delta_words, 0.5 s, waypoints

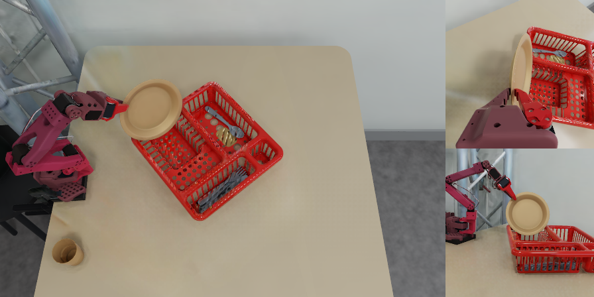R -225 743 475, 53 73 43, 75 -16 -65, 5. Camera 912, -1 90 44, 100 1 0

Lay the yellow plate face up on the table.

R up 47 away 1 tipaway 5 tipright 7 close 5
